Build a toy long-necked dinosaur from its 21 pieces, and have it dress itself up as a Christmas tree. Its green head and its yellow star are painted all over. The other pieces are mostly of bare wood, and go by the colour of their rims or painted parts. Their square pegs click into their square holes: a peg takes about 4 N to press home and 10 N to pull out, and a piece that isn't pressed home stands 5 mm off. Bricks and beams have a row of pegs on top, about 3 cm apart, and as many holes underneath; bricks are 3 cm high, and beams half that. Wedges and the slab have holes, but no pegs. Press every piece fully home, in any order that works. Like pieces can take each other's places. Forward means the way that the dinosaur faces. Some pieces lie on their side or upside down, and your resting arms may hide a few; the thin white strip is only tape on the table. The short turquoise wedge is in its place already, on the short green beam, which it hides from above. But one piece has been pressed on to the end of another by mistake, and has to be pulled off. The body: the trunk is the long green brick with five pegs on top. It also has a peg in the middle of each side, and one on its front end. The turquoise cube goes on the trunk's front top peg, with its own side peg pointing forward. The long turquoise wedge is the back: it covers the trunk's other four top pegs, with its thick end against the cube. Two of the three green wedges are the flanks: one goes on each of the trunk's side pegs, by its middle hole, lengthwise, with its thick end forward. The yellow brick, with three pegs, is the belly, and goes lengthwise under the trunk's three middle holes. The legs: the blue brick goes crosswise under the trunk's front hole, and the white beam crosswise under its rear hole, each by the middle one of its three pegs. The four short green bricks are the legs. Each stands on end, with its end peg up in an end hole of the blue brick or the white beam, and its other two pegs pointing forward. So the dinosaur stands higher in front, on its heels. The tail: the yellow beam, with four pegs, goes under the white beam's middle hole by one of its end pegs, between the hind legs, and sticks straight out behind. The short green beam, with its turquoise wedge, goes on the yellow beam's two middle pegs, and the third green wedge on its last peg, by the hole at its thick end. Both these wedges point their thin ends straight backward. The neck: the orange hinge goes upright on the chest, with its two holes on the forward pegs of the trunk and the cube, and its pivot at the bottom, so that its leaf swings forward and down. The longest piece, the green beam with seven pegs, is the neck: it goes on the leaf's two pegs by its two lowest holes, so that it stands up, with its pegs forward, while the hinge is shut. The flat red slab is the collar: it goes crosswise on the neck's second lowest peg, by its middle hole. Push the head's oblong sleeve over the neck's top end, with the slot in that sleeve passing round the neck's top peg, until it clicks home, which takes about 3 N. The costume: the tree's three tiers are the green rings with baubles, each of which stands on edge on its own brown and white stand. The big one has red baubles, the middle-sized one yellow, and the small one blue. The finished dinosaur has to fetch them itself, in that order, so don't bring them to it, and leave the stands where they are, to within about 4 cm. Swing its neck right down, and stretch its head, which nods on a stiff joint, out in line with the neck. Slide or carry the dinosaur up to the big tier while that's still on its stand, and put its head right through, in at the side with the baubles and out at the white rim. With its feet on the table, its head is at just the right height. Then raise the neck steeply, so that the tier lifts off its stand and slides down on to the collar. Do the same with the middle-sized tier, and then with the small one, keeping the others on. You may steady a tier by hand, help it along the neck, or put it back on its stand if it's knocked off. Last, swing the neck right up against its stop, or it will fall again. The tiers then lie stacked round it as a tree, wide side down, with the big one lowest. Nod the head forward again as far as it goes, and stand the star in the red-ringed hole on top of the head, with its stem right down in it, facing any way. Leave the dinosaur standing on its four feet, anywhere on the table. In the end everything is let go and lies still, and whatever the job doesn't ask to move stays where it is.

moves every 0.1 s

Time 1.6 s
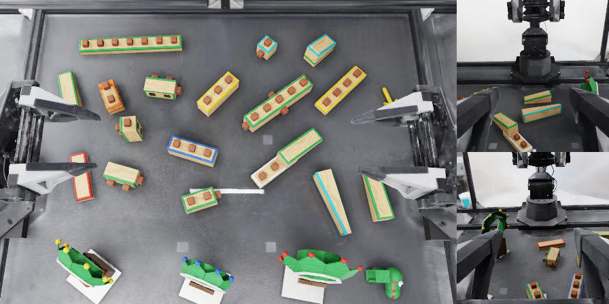C573 R538619288400495500500501600057 L457620291600497499499500400057

R494510506491502494500 L511501499510500505500
R488519511483504488500 L522503498520501510500
R482531519471508481500 L537504497532503516500
R479534524464512478500 L547504496539505519500
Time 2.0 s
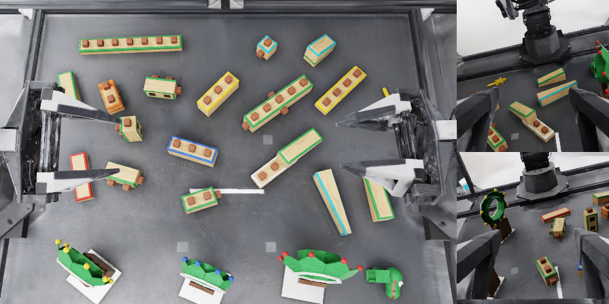C573 R534629292401514505508525597057 L466624290599513498494528404057

R481539526459516477500 L553511498544508521500
R484540525458519477500 L554515499546511521500
R489541523458521478500 L554519499546514521500
R492540522459523478500 L553521499544517522500
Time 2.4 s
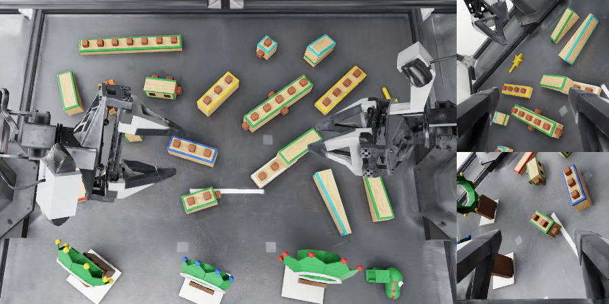C573 R530646300412547511542563566057 L485633290591542500467573440057

R495539520460526479500 L551527500541519522500
R498537518462527480500 L549529501539520522500
R501535515464528480500 L547534503538522522500
R503533514464530480500 L545537504537524523500
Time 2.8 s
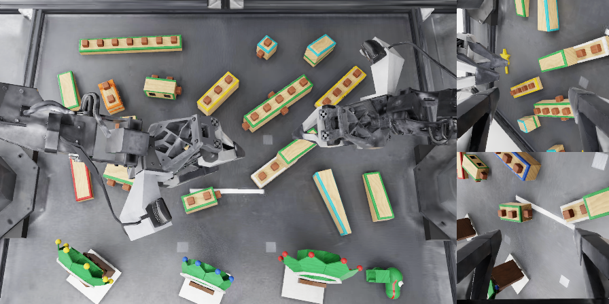C573 R531662306432573509574567511057 L502649291575566505434575495057

R505531510465531480500 L541541505536526523500
R507529509466532480500 L538542506535528524500
R508526506467534480500 L533546506533530525500
R509524505468535480500 L530547507531530525500
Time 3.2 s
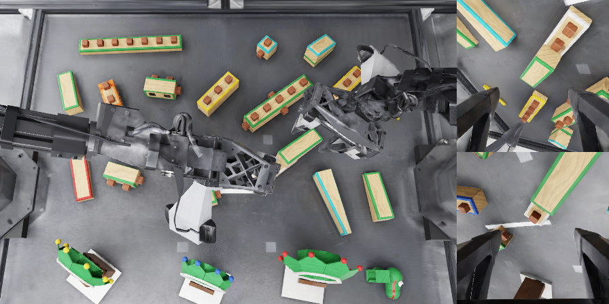C573 R535675308455589496580538453057 L514670294552584515423539550057

R508519503472532481500 L524543508526529523500
R507515502476529482500 L520538507522527522500
R504509501482522487500 L515524505516520516500
R503505501487516491500 L511513503511515511500
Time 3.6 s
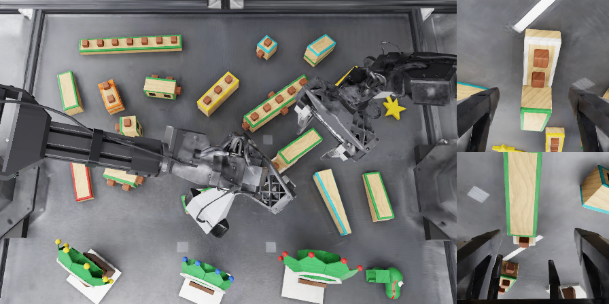C573 R538682308472594482564504423057 L518688297533591524437502578057

R500499502493509496500 L508498500506508504500
R498496502497504499500 L507488498502503499500
R497494502 L506483498501501497500
R498495501 L506482497500501496500
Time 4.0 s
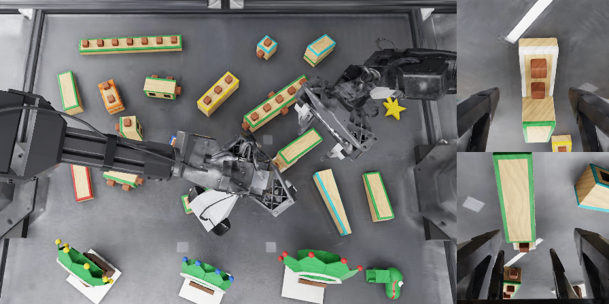C573 R538683308474594479560499420057 L519691297530592525441497580057

R497495502 L505482498500501496500
R497495501 L505482497500501497500
R498495502 L505483498500501497500
R499496501 L504484498500501497500
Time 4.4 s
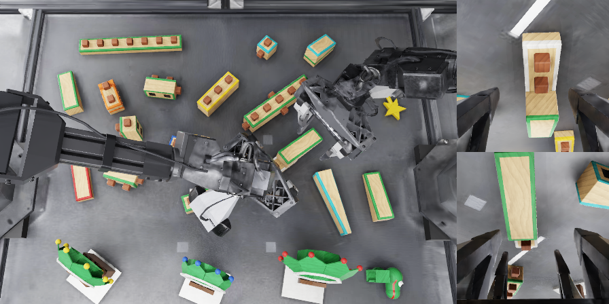C573 R538682308474594479559499420057 L520689297531592525441498581057

R499497501 L502489500
R499497500 L501493500
R499498500 L501497500
hold
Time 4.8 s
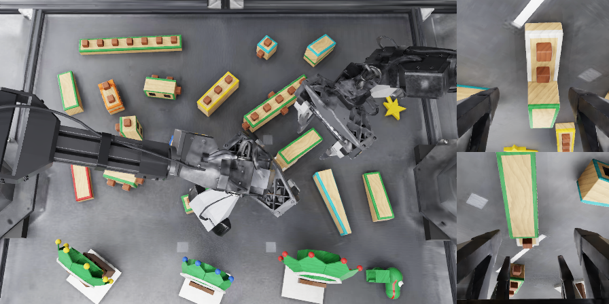C573 R538681308473594479559499419057 L520687297533591525442499581057

hold
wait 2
R490507500 L497508505501499500500
R481514499 L494514507501498500500
R483515499 L494515507
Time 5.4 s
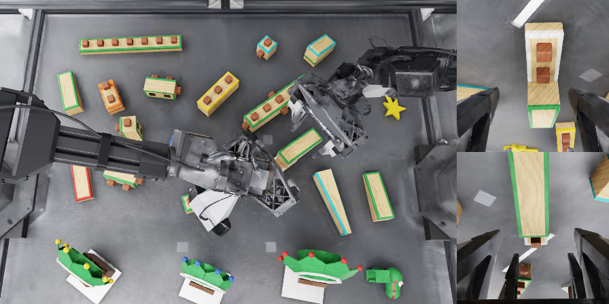C573 R534683309472594480558500419057 L520688297534590526442499581057

R488518495 L496517508
R491519495 L498520508
R492519494 L499523510
R494516495 L497525510501498503500
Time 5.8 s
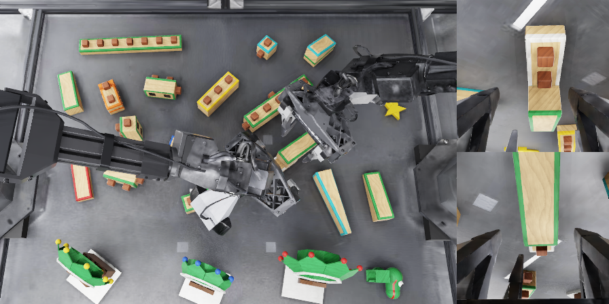C573 R531688308472594480558500418057 L521690298535590526442500581057

R496514495 L497523509501498502500
R497513495 L498520508
R498513495 L497520508500498503500
R499512495 L496521508500498503500
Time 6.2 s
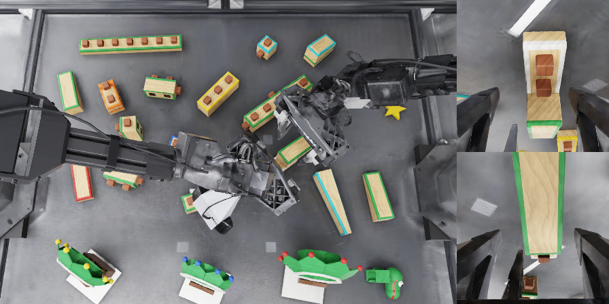C573 R529691308472594480557500418057 L522693298536590526442499581057

R499512494 L497520508500498503500
R500512494 L498518508
R500509495500497499489 L498515506500499502490
R502507496500497499489 L498513507500499502490
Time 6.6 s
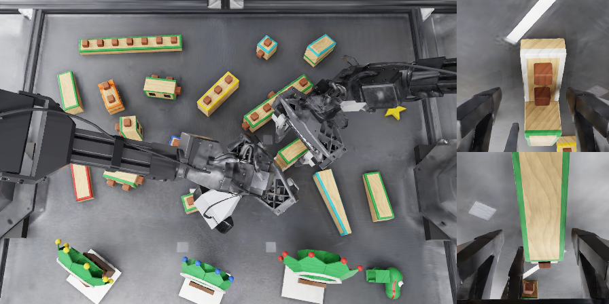C573 R529693307471594480558500418051 L522695299535590526442499581051

R503506496500498499494 L497512506500499502494
R502505496 L497511506
R503505496 L497511505
R503505496 L497511505
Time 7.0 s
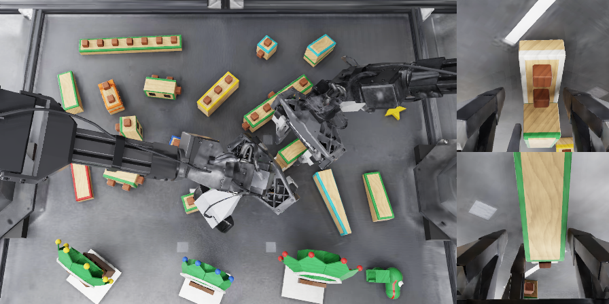C573 R528693307471594480558501419048 L522696299535590526441499581048

R503504497499499499492 L497509505500498502492
R503503497500499499492 L498505504500499501492
R503503498500499499495 L499503501500499501495
R502502499
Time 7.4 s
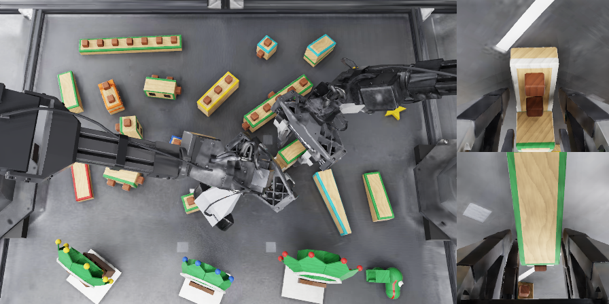C573 R529694306472594480559500419041 L521698301533591527441498581040

hold
hold
R501500500500500500460 L501499499500500499460
R500500500500500500460 L501499500500500499460
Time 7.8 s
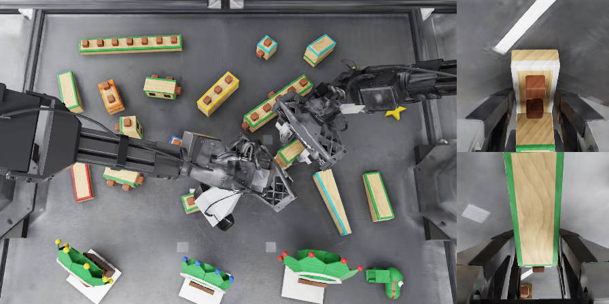C573 R529694306472594480559500420031 L521698301533591527440498580031

R500500500500500500471 L500499499500501500470
R500500501500500500470 L500499499500501500470
R500500501500500500470 L501499499500501500470
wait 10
R498499500500501501490 L495508497498499502490
R497497500 L490515495496497504490
R497498500 L490515495497497504490
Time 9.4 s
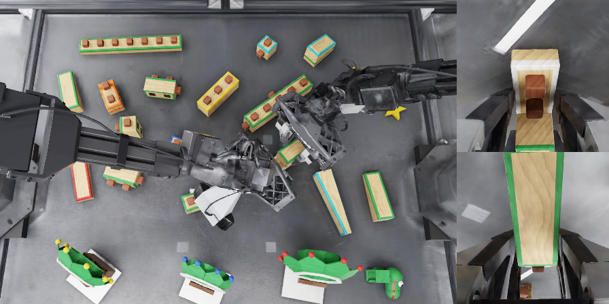C573 R529694306472594480559500420031 L521698301533591526440499580031

R496496500499502502490 L487519494496497505490
R494495500499502502490 L484524493495496507490
R494494500499502502490 L481528492495495508490
R493493499499502503490 L479531491495495509490
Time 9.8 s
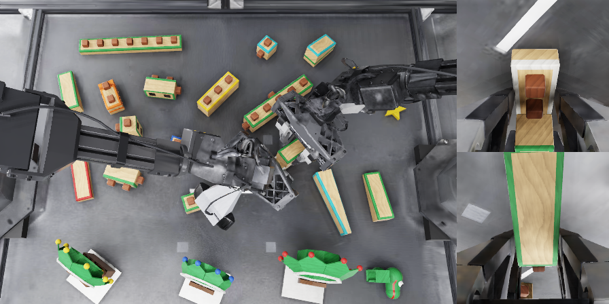C573 R529694306472594479559500419031 L521698301532591524439500579031

R492493500499502503490 L479531490495495509490
R493493500499503503490 L480530491495496509490
R492492500499503503490 L478533491495495509490
R491491500499504503490 L476535491496495510490
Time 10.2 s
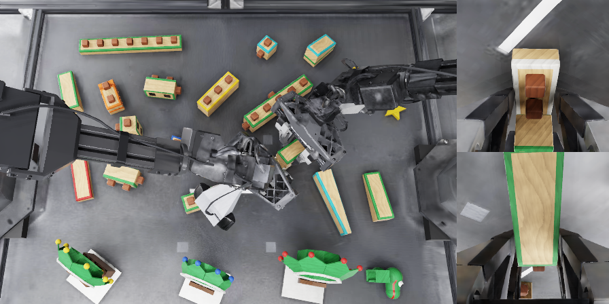C573 R529694306472594479559500420031 L521698300532592523439501579031

R491491500499504503490 L475536490496495510490
R491489500499504503490 L475536490496495510490
R491486500499504503490 L476536490496495510490
R491486500499503503490 L476536490496496510490
R491486500499503504490 L476536490496495510490
R491486501499504504490 L476535490496496510490
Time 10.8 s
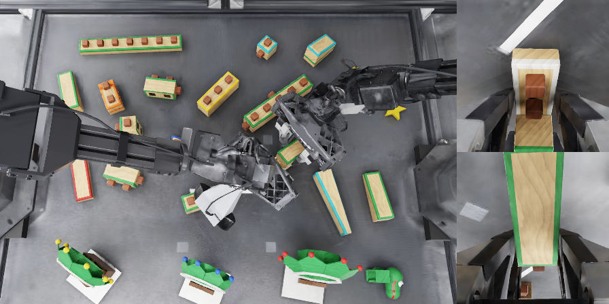C573 R529694306472594479559499419031 L521698300532592523438502579031

R491486501499504504490 L475536490496496510490
R491487501499503504490 L476535491496495510490
R491487501500503504490 L476535491496495510490
R491487502500503504490 L476535491497496510490
R491487502500503504490 L475536493497496510490
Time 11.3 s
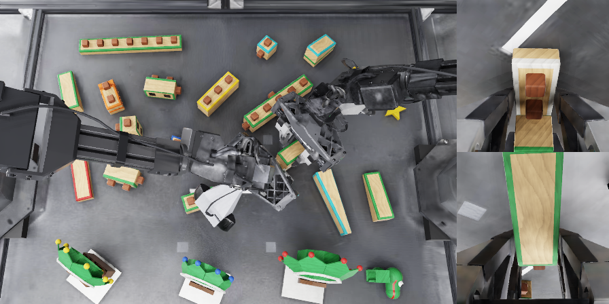C573 R529694305472593478558498419031 L521698300532592522438502579031

R492489502500502503490 L475537492497496511490
R492491502501501503490 L475536492497496510490
R493493503501501503490 L475537492497495511490
R494494503 L476538492497496511490
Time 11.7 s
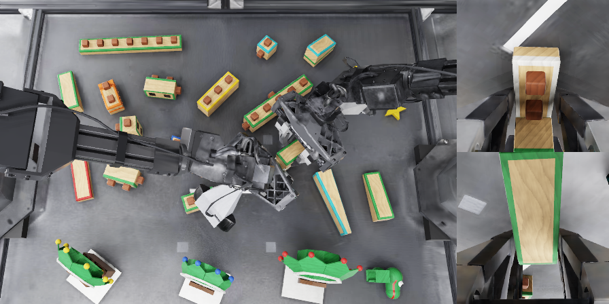C573 R528692305471593478558498418031 L521697300532592523438502578031

R494496503 L476538493497496510490
R495497502 L476538493497497510490
R495497503 L476538493497497510490
R494499503 L475539493497496510490
R493500503500502502490 L475539493497496510490
R493500503500502503490 L476538493497497510490
R493499502500502503490 L476539493497497510490
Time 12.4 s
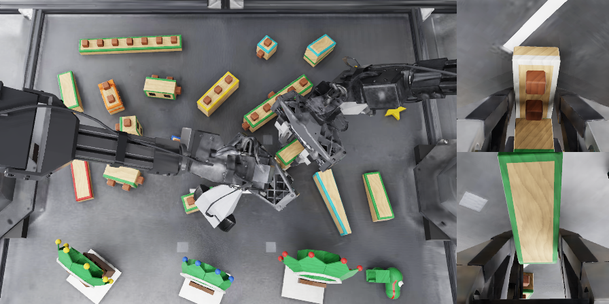C573 R528692305470593477557499418031 L521697300531592523437502578031

R493497502 L476539493497497510490
R494495503 L476538493497497510490
R494495502502501500490 L476538493497497510490
R494496502504501497490 L476539493497497510490
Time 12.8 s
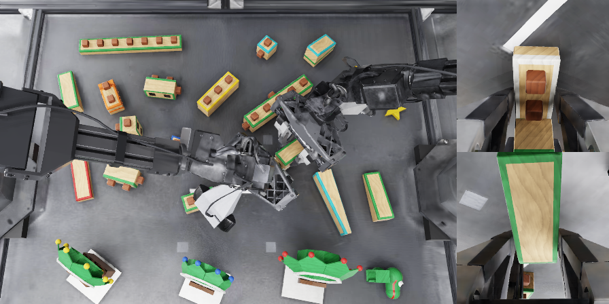C573 R528692305471593478557499418031 L521697299531592522437502578031

R494496502504501502490 L476539493497497510490
R495497503504501508490 L477540493497497510490
R495497504499501509490 L477540493497497510490
R495498504494501507490 L477539494497497510490
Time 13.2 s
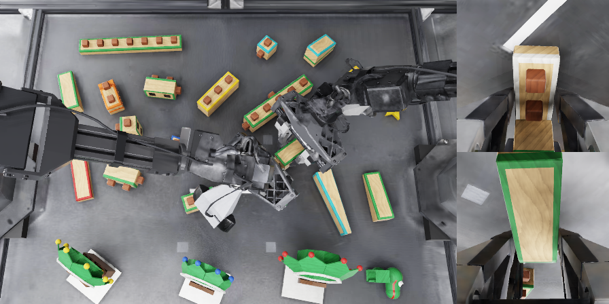C573 R527691305467592478558501419031 L521697299531592522437502578031

R495499504494502500490 L477539494497497510490
R496501504496503494490 L477541493497497510490
R497503505501502495490 L477541494497497510490
R497505504506501497490 L477542494497497511490
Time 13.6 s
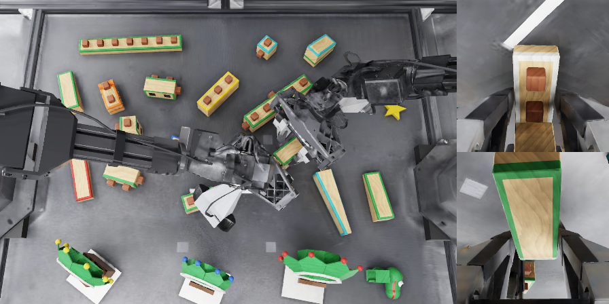C573 R526689304469592476556497417031 L521696300531592522437503578032

R498506505505500500490 L477542493497498511490
R498506504502500502490 L477542493497498510490
R498506505 L478541493498498510490
R499506504 L477542493498498511490
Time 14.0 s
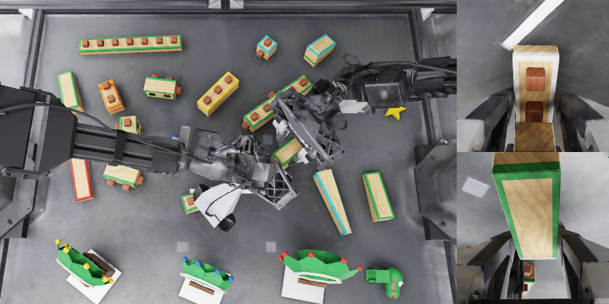C573 R526689304469592477557499418031 L521696300531592522437503577031

R498506505 L477541492498498510490
R499506504 L477542492498498510490
R499506504 L477541493498498510490
R499506504 L477541492498498510490
R499506504 L477541492498498510490
R499506504 L477542493498498510490
R499506504 L477542492498498511490
R499506504 L477541493498498510490
R498507504 L478541493498498510490
R497509504500502502490 L477541492498498510490
R496508504500502502490 L477541492498498510490
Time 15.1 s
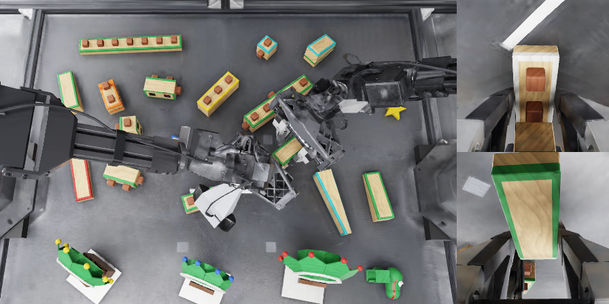C573 R526689305468592477557499418031 L520696300531592522436503577031

R496508503 L478541493498499510490
R497505503 L478541492498499510490
R497502503 L477542492498499510490
R496503503503502499490 L478541493498498510490
R497503504504503496490 L478542492498499510490
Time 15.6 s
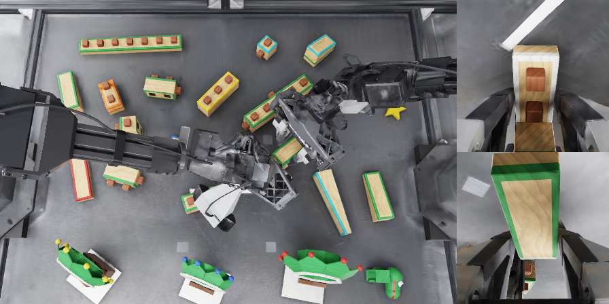C573 R526689304469592478556499417031 L520696300531592522437503577031

R497503504504502501490 L477542493498498510490
R496503504504500507490 L478541493497498510490
R496503504500500508490 L478541492497498510490
R496503504495501506490 L478542493497498510490
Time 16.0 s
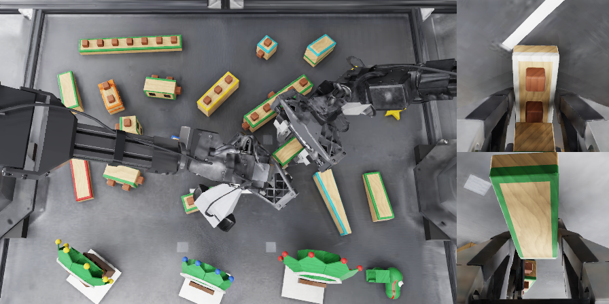C573 R526689305465591478557502418032 L520696300531592522436503577031

R497503504494501500490 L477541493498498510490
R497504504495502494490 L478542492498498510490
R498506504501502494490 L478542493498498510490
R500500500500500500490 L500500500500500500490
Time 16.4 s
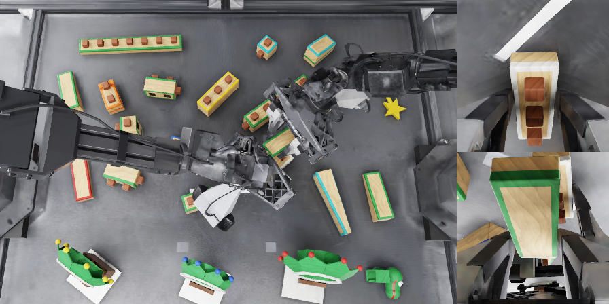C573 R521683307460589478551501414032 L519699300529593522436501577032

R500500500500500500490 L500500500500500500490
R504506500 L498502500
R509517498500497494490
R512522497500496493490
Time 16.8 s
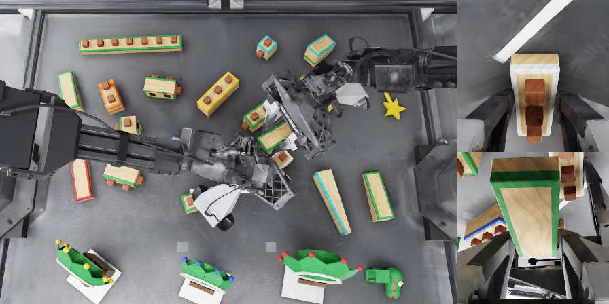C573 R518678308455587479548504412032 L519699300529593522436501577031

R513523496500496493490 L499501499
R513523496500496493490 L499501499
R513523496500496493490
R526521498497498496490 L499501500500500500514
R539515501494501500490 L499501500500499500511
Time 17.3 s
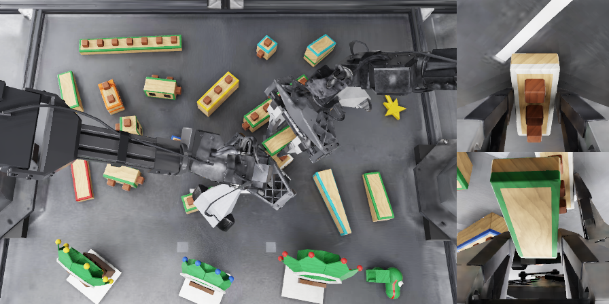C573 R522682307457587476551501414032 L519699300529593522436501577036

R549514507493507506490 L499501499500500500509
R555515509493511510490 L498501500
R555527508495515508490 L494488497
R553535508498517506490 L490474494
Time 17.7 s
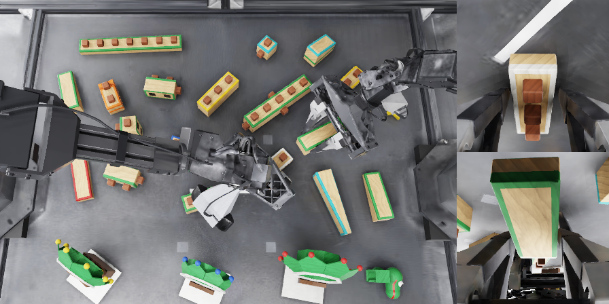C573 R539687310445580478541503409032 L518698300529593522436501577041

R542536505499514502490 L479459494498493500516
R532532502499510500490 L472448494496487499516
R520527498498506498490 L459447499494478499509
R513524495497503497490 L448450503493472499500
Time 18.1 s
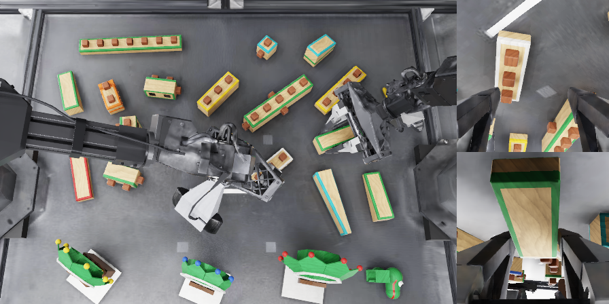C573 R547695313440579486531506405032 L507682300524594523422505562056

R509520494497501497490 L441454504493469499500
R508517494497501498490 L438458506493469499500
R508513494497501498514 L435464505493468499500
R509512494498500497511 L433468506493467499500
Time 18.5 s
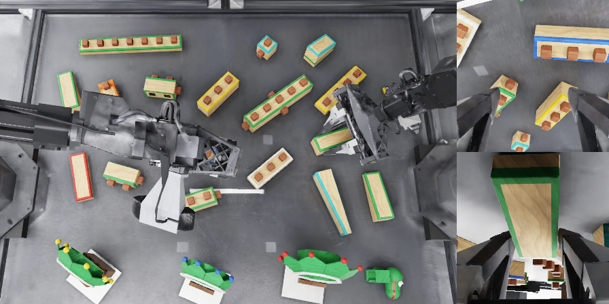C573 R547698313439578486530506405036 L486667301517596523404511526056

R510511494498500496509 L431473507494466500500
R509509493498500497500 L429476506494464500500
R516498494497499497500 L437479506494458501500
R522487496497499497500 L444480507493452501500
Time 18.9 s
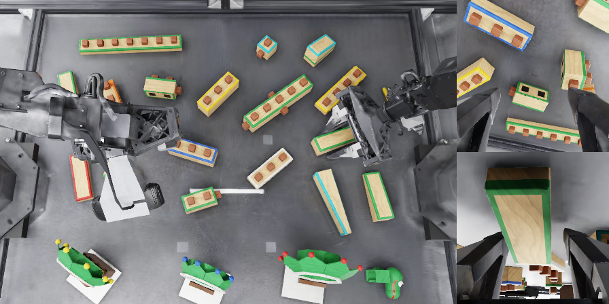C573 R550698312441579485530505405041 L463657304507597522404513476056

R521479497503490500516 L463481510494449502500
R519478492507481501516 L478481512495449502500
R514483484512468502509 L496480514496449503500
R510487480516460503500 L508479515496448502500
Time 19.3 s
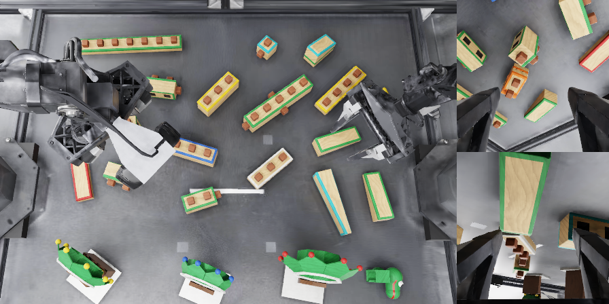C573 R555690309444580479553515416056 L456650308493598517439509421056

R507489479518454504500 L513482516497453503500
R506490479519451505500 L513484515498458503500
R507491481519450505500 L510488512499469503500
R509492483518450505500 L508492509499477503500
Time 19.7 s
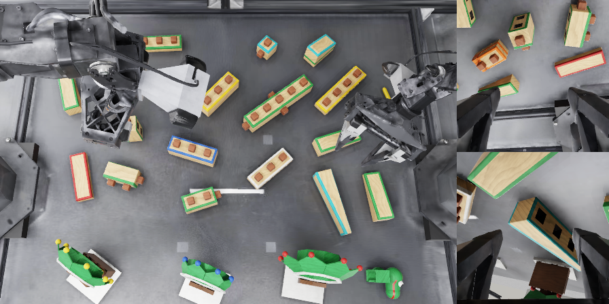C573 R557686302455583467588534466056 L459644312484598510483507402056

R509493488518450504500 L506497505499488502500
R509494492518450504500 L504499504500494501500
R506495496518450504500 L503501503
R503495500517450504500 L503501502
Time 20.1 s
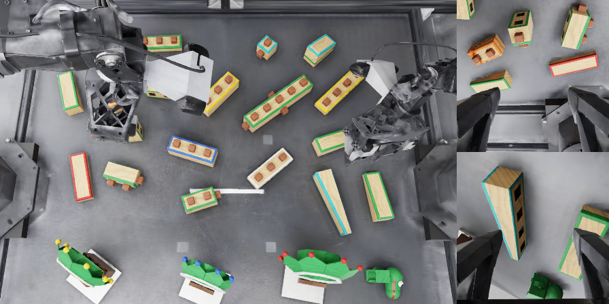C573 R560684299472589463587539531056 L460643312483598508490507401056

R497496503516450503500 L503501502
R493498506516450502500 L503501502
R484501507515449502500 L503501502
R476503509515449502500 L501501502
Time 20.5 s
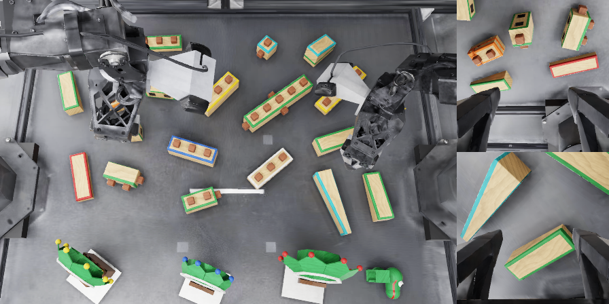C573 R557683302490595470549531582056 L460643313482598508491507401056

R468506508514449502500
R463507506513449502500
R460508503513448502500
R457508501513449501500
